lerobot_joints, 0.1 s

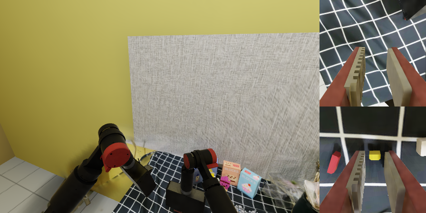R joints 147 -116 -87 -49 -17 109 38, 483 -92 16, -1 0 -100, -39 -92 0, 15. L joints -132 -111 137 -97 -19 118 -16, 490 55 181, 24 -25 -94, -73 -68 0, 17. Torso joints 480. Base. Camera 95 1 663, 92 0 -38, 0 -100 0
{"right_j1.pos": 147.2, "right_j2.pos": -115.9, "right_j3.pos": -87.3, "right_j4.pos": -49.1, "right_j5.pos": -16.7, "right_j6.pos": 108.5, "right_j7.pos": 38.2, "right_grip.pos": 21, "left_j1.pos": -132.4, "left_j2.pos": -111.1, "left_j3.pos": 136.9, "left_j4.pos": -97.1, "left_j5.pos": -18.6, "left_j6.pos": 118.2, "left_j7.pos": -16.4, "left_grip.pos": 24, "t1.pos": 479.7, "forward.pos": 0.0, "left.pos": 0.0, "turn_left.pos": 0.0}

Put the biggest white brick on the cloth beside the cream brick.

{"right_j1.pos": 147.9, "right_j2.pos": -115.9, "right_j3.pos": -87.3, "right_j4.pos": -49.7, "right_j5.pos": -16.7, "right_j6.pos": 110.0, "right_j7.pos": 38.2, "right_grip.pos": 23, "left_j1.pos": -132.4, "left_j2.pos": -111.1, "left_j3.pos": 136.9, "left_j4.pos": -97.1, "left_j5.pos": -18.6, "left_j6.pos": 118.2, "left_j7.pos": -16.4, "left_grip.pos": 21, "t1.pos": 479.7, "forward.pos": 0.0, "left.pos": 0.0, "turn_left.pos": 0.0}
